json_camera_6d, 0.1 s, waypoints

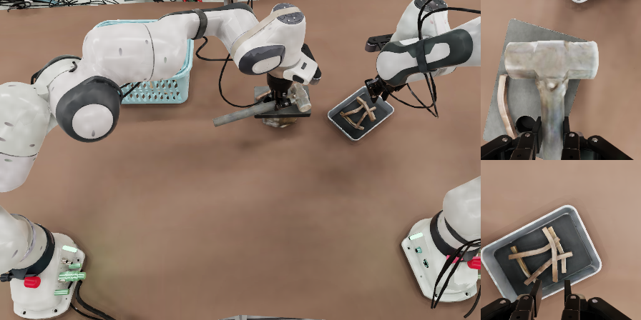R 425 -192 1159, 1 45 90, 98 -19 8, 28. L 109 -171 1144, 1 42 91, 30 86 -41, 26. Camera 1071, -1 -45 -89
{"right": {"position": [0.425, -0.192, 1.159], "rotation": [-0.209, -0.875, 0.437, 0.978, -0.191, 0.085], "gripper": 0.028}, "left": {"position": [0.109, -0.171, 1.144], "rotation": [0.954, -0.278, 0.116, 0.301, 0.862, -0.409], "gripper": 0.026}}

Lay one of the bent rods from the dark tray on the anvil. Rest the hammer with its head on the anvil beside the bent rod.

{"right": {"position": [0.424, -0.192, 1.159], "rotation": [-0.198, -0.876, 0.439, 0.980, -0.181, 0.081], "gripper": 0.028}, "left": {"position": [0.107, -0.166, 1.159], "rotation": [0.959, -0.253, 0.125, 0.282, 0.857, -0.431], "gripper": 0.000}}
